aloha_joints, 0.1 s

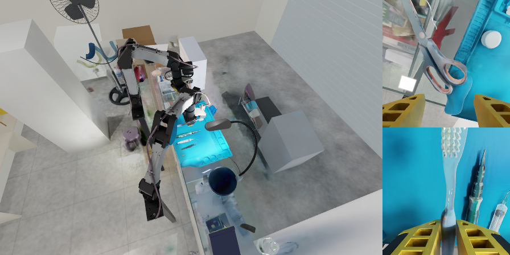R joints 48 134 121 -77 -2 45, 301 32 77, -3 2 -100, 5 -100 -2, 13. L joints -11 94 74 -65 1 -35, 304 248 122, 7 -2 -100, 40 -92 5, 48. Camera 141 -547 930, 16 53 -84, 96 -29 0
[-0.198, 1.647, 1.292, -1.142, 0.016, -0.605, 0.52, 0.838, 2.341, 2.105, -1.341, -0.028, 0.789, 0.13]

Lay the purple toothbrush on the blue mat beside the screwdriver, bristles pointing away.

[-0.115, 1.592, 1.206, -1.052, -0.067, -0.993, 0.57, 0.833, 2.430, 2.106, -1.256, -0.032, 0.810, 0.00]
